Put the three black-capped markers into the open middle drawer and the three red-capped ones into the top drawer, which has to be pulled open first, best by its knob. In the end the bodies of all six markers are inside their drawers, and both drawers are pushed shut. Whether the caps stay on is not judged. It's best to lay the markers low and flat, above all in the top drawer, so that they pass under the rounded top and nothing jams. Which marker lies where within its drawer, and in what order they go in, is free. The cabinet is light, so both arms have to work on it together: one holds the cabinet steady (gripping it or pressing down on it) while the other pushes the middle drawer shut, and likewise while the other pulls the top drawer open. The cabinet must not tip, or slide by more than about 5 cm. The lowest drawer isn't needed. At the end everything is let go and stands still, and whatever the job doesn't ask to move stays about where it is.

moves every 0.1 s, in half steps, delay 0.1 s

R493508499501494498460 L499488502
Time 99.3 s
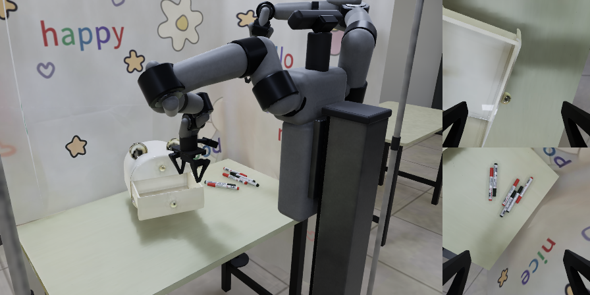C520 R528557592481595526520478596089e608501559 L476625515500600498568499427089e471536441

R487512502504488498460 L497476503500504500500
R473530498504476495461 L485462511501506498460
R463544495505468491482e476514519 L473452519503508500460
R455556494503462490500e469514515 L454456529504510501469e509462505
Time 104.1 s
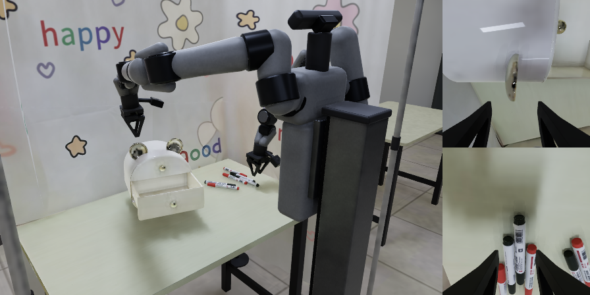C520 R539661601491599509430500429035e584540575 L428599548508600504539500408043e469531468

hold
hold
hold
hold
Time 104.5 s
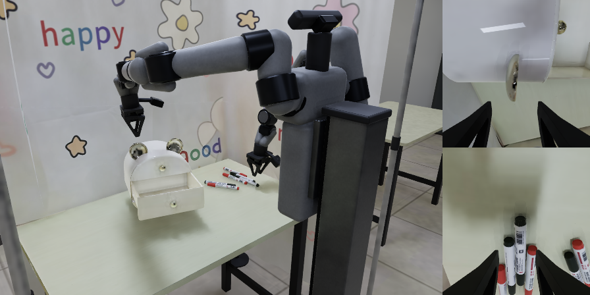C520 R540661601491599509431500428035e584540575 L428599548508600504539500408043e469530468

hold
R498508499 L500508500
R497516497 L499516502
R495532496 L499532502
R494542498 L499544502498502499500
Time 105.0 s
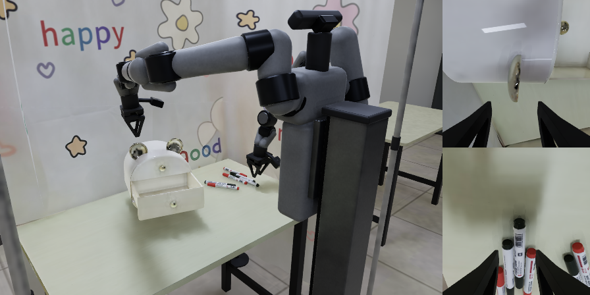C520 R540663601492599509431501427035e583542575 L428600549508600505539501408043e469531468

R495530496 L498538499
R491524495 L501532498
R490522502500498503500 L500526500
R492522504 L498524499
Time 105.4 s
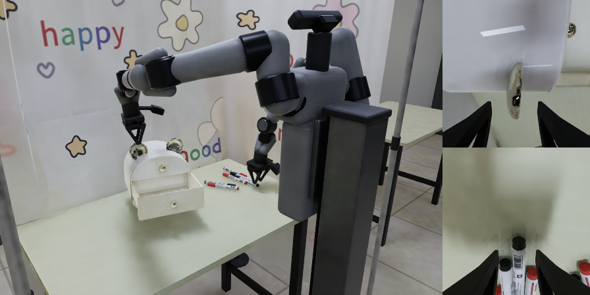C520 R540669600492599508432501427035e581547575 L429607549509599504538500408043e469534470

R494518498 L500522497
R493510499 L498522496
R492504504 L498518496
R493502505 L498518496
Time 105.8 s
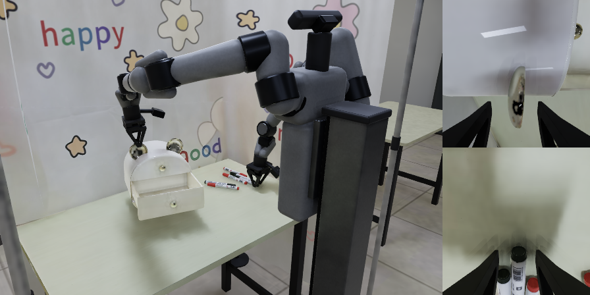C520 R540673600492599508432501426035e580550575 L429609550509599504538501408043e468535470

R493504502 L498518496
R493504502 L500516497
R493502502500502503472 L498514496
R493500502502502501472 L498514496
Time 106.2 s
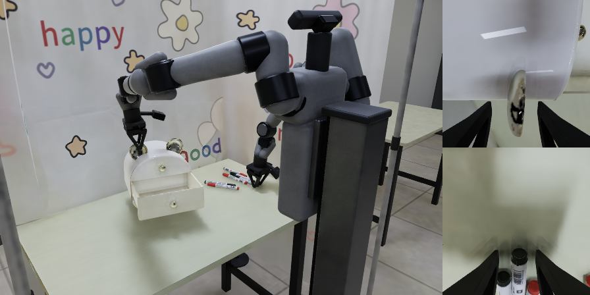C520 R540674600492599508432501426029e580550575 L429612550509599504538501407043e468536471

R493498502502502501486 L497512495497500503463
R492494504500502503495 L498510496497500503463
R497494503499502502495 L498506496499500502478
R499496502500502500495 L497504497499498502491
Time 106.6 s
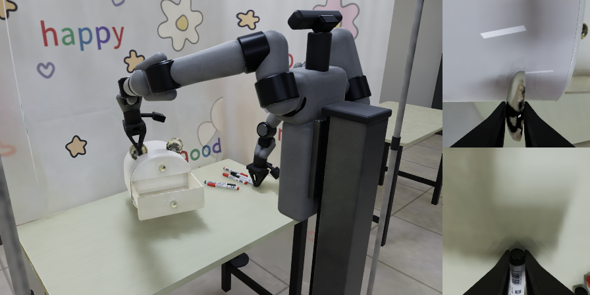C520 R540674600492599508432501426014e580550575 L429613549509600504538500407017e468537471

R496496502 L497504497499498502491
R497496503 L497504497499498502491
R497496503 L498504496
R497496503 L497504497
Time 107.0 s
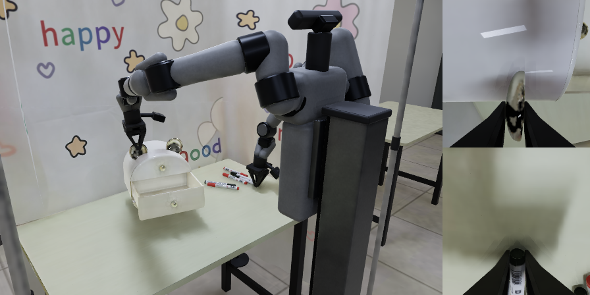C520 R540674600492599508432501426014e580550575 L429613549508600504538500408017e468537471

R496496502 L495504496
R496498502 L498504496
L500504497
L498504496
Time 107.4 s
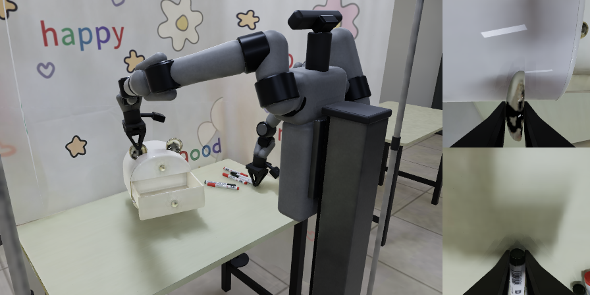C520 R539673600491599508432500426014e580550575 L429613549508600504538501408017e468537471

L500504497
L500504497
L500504497
hold
R501490498
R500480500
R498460496500498500490
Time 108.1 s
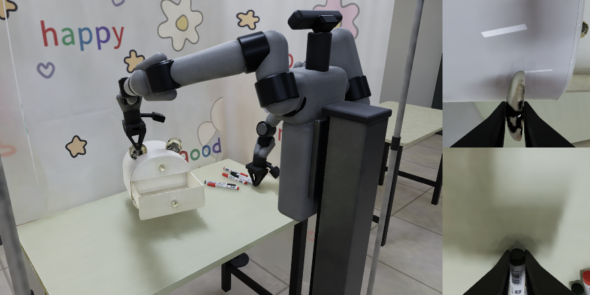C520 R539672600491599508432500426014e580549575 L429613549508600504538501408017e468537471

R498448493503496500490
R491448477503492500490
R486454467503488500490
R482460456503486500490
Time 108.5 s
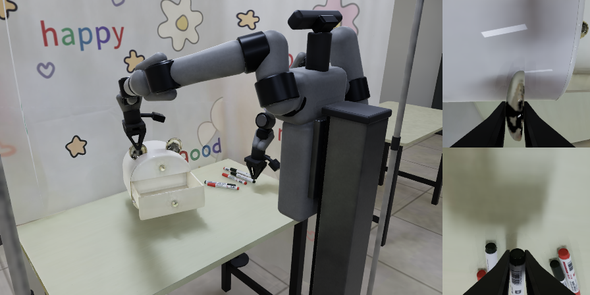C520 R536663596491599508436500423014e582541574 L429613549508600504538501408017e468537471

R479460454504486498490
R479460454504486498490
R476462454503484500490e507472495
R478462452503484500490e507474495
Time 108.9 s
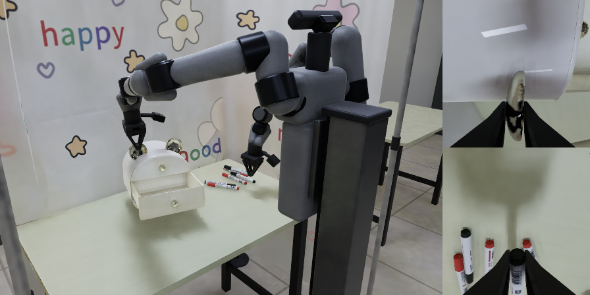C520 R531655585490599509444502417014e582533573 L429613549508600504538501408017e468537471

R478462452503484500490
R478462455504484498490
R476462454504484498490
R474462447503482500490
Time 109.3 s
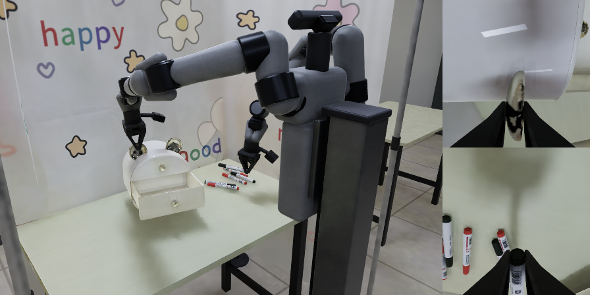C520 R527647576490599510453504412014e582528572 L429613549508600504538501408017e468537471

R471460444503482500490
R470460446503484500490
R469460447503484500490
R473462446501484498490
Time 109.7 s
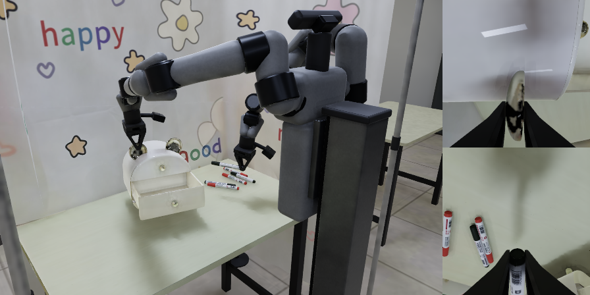C520 R522639565489599510464506407014e579522569 L429613549508600504538501408017e468537471

R473462446501484498490
R471462444503482500490
R473462446503482500490
R474462444503484500490
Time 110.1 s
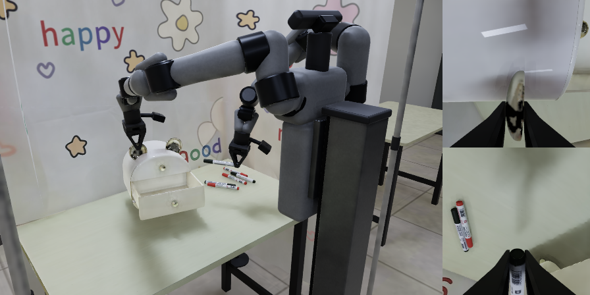C520 R516632555488599510475507403014e576517566 L429613549508600504538501408017e468537471

R473462446503484500490
R469466450503482500490
R465470455503482500490
R453478466501484498490
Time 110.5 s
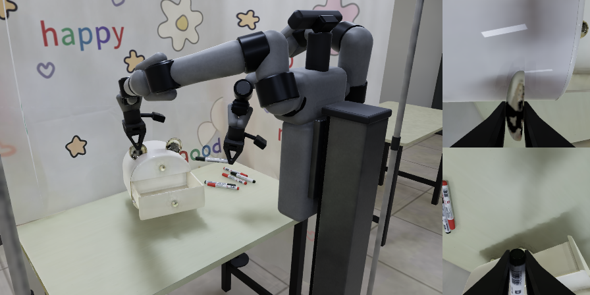C520 R510624545487599511486509401014e571514562 L429613549508600504538501408017e468537471

R443486475501484498490
R435492484503484500490
R436498480501482498490
R433500480501482498490
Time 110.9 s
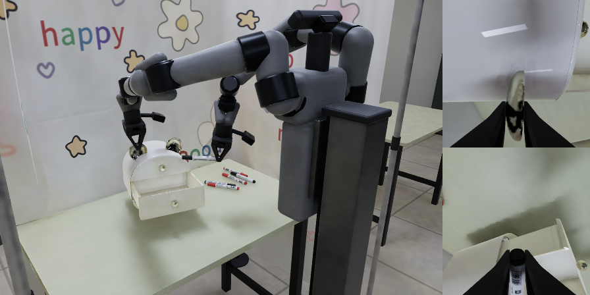C520 R498621541487599511497511401014e563514559 L429613549508600504538501408017e468537471

R432500482501484498490
R433500480501482498490
R432500479500482500490
R434500479500484500490e449520462
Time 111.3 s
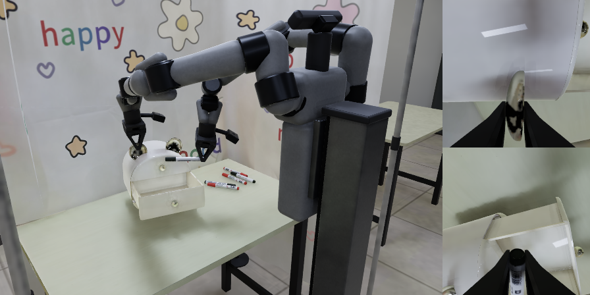C520 R484620539486598511508513401014e552519554 L429613549508600504538501408017e468537471

R445500482501486498490e454516461
R459500484501488498490
R466502484500490500490
R471502488500492500490
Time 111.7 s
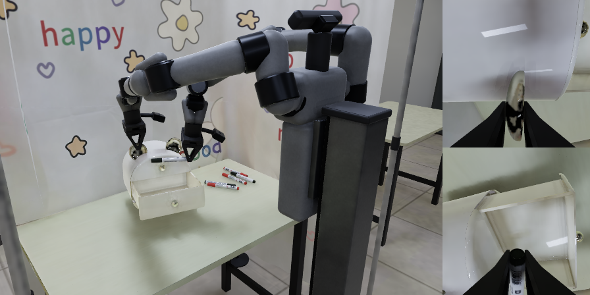C520 R474619537486598511517513402014e545522548 L429613549508600504538501408017e468537471

R475502489500492500490
R479500490500494500490
R484502491
R485500493500496500490
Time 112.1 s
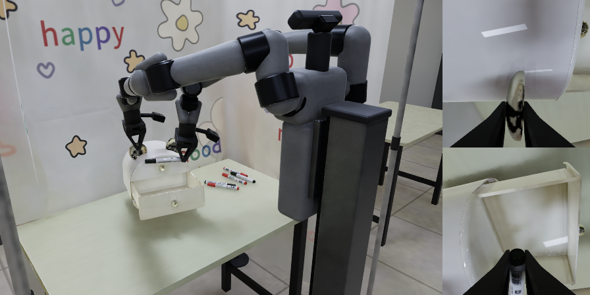C520 R469619536485598511520514403014e541524545 L429613549508600504538501408017e468537471

R486500491
R485500493500494500490
R485502493
R491502492
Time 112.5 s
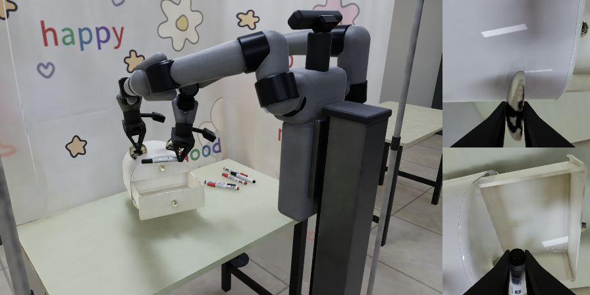C520 R467618535485598511523515404014e540526543 L429613549508600504538501408017e468537471

R495502493
R498502496
hold
hold
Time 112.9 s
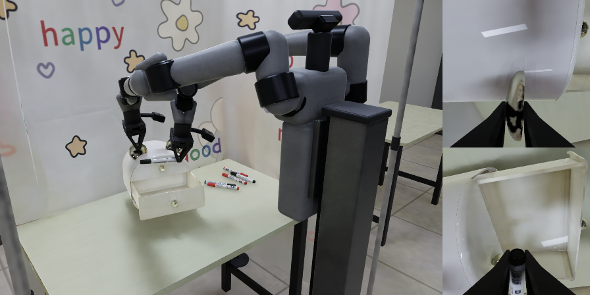C520 R466618535485598511524514404014e539526543 L429613549508600504538501408017e468537471

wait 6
R499512502500496500490
R497524500500494500490
R498546499
R501562498498496499490
R503570497
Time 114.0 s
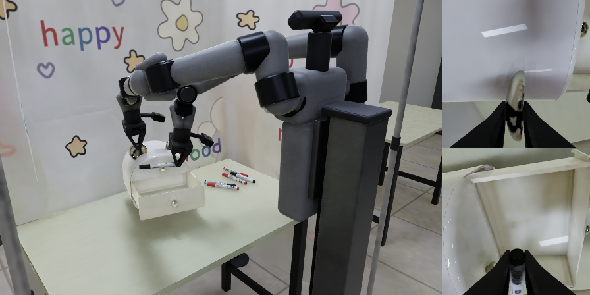C520 R465624535484598510526514405014e538530542 L429613549508600504538501408017e468537471

R503568497
R501568496
R501562498
R501542496
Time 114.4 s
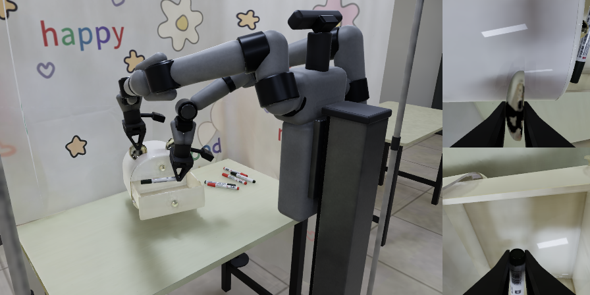C520 R465638535484598510527514405014e536539542 L429613549508600504538501408017e468537471

R501532496
R500532497
R501532498
R504528498
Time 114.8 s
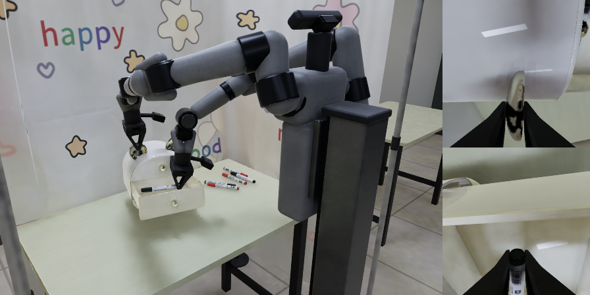C520 R465645535484598509527513405014e535545541 L429613549508600504538501408017e468537471

R501520498
R500512500
R500512500
R500514500
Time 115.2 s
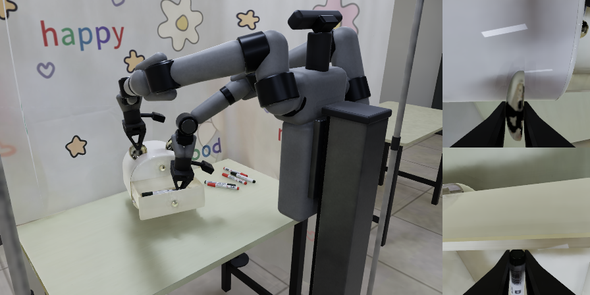C520 R465648534485598509527513405014e534548540 L429613549508600504538501408017e468537471

R502518501
R502516501
R502510501
R500504500500498500514
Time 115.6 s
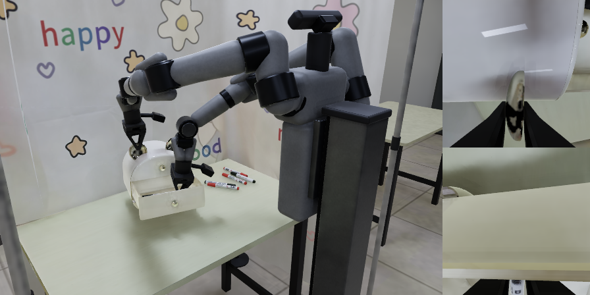C520 R465651534485598509527513405014e534550540 L429613549508600504538501408017e468537471

R499502502502500501511
R500502503502500501509
hold
R503502503
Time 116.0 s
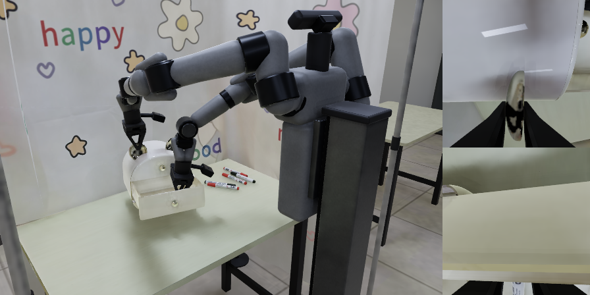C520 R465651534484598509528513405024e534550539 L429613549508600504538501408017e468537471

hold
hold
hold
hold
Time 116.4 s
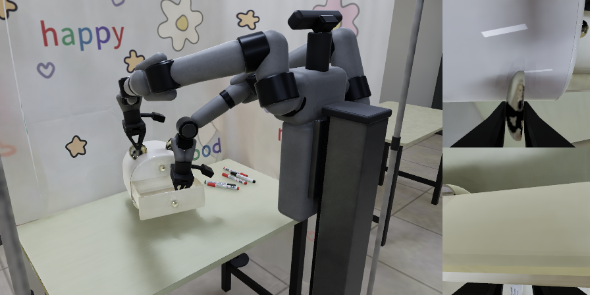C520 R465651534484598509528513405024e534550540 L429613549508600504538501408017e468537471

hold
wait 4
R500486500
R500474500
R497442503
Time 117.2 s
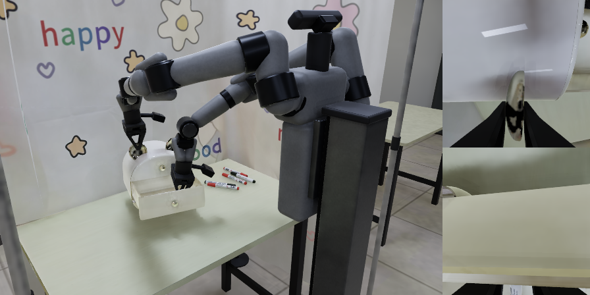C520 R465650534484598509528513405024e534548540 L429613549508600504538501408017e468537471

R497418503
R499410510503504500500
R507416519
R524440531502510501508
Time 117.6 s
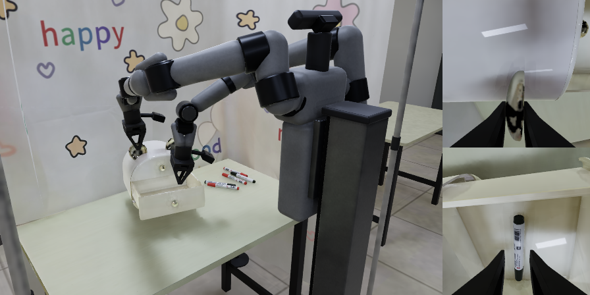C520 R466636534485598509528513405024e537538543 L429613549508600504538501408017e468537471

R539460541500516503508
R548476548497520503505
R551482551497520503500
R550484553500520503500
